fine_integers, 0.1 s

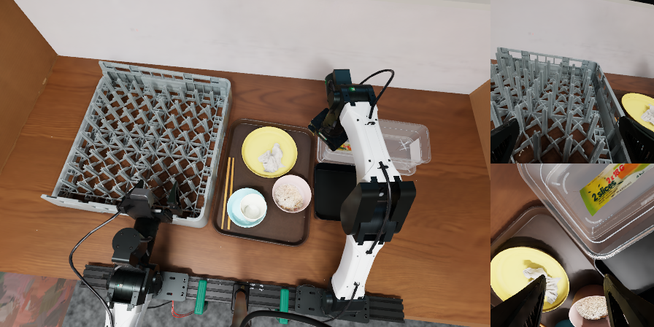R 442 -197 143, 10 0 -100, -66 -75 -6, 53. L 243 243 177, 99 -2 -11, -1 -99 13, 91. Camera 41 7 899, 37 2 -93, 10 -100 2
44227,-19737,14253,-29038,11093,-1417,5330,24260,24269,17663,22681,1278,20185,9140

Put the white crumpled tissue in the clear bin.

43052,-16455,16079,-29864,7230,-1933,5789,24260,24269,17691,22673,1276,20194,9140
